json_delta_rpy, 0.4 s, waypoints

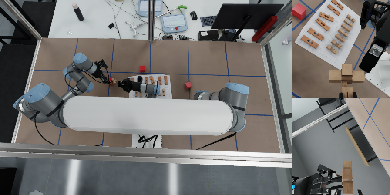R 339 233 339, 14 99 -2, -48 5 -88, 29. L 350 319 352, -17 -45 -88, -79 -47 39, 18. Camera -181 -4 1635, 30 1 -95, 3 -100 -1

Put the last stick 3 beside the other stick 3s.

{"right": {"position": {"x": 2.5, "y": 18.5, "z": 0.7}, "rotation": {"roll": 0.1, "pitch": 0.0, "yaw": 0.0}, "grip": 0.32}, "left": {"grip": 0.00}}
